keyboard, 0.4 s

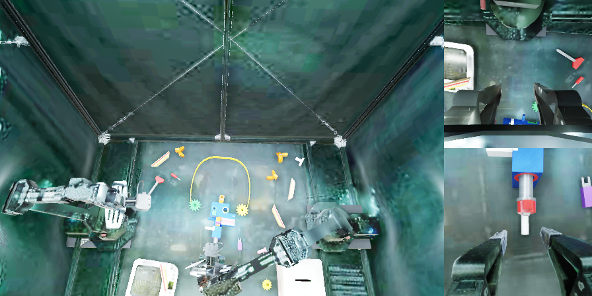R -15 1170 92, 6 82 56, 100 -3 -7, 35. L -314 955 229, 8 100 1, -1 -1 100, 40. Camera 1231, 2 90 44, 100 -2 0

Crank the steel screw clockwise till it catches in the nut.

R> d1 f5 e3 j2
